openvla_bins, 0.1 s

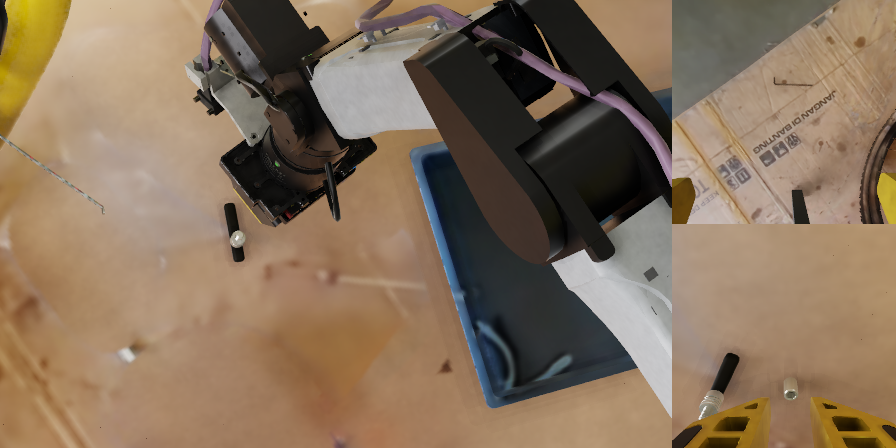R -43 -32 1317, -19 23 95, 76 -58 29, 21. L -627 -136 565, -18 -22 96, 98 2 19, 94. Camera 1289, 21 -25 -95

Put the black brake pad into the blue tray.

128 128 128 128 127 128 54 128 128 128 128 128 128 255
